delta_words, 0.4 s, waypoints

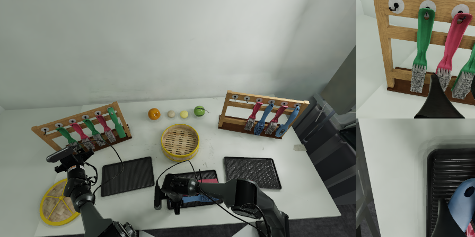R -20 881 212, 11 99 0, -9 1 100, 28. L -459 669 362, -50 31 81, 84 -4 54, 39. Camera 926, -2 79 62, 100 2 0

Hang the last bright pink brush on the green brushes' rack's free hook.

R right 70 up 109 away 39 tipaway 3 cw 10 tipleft 12 close 16 L right 98 down 15 near 17 tipnear 2 cw 4 tipright 4 close 22
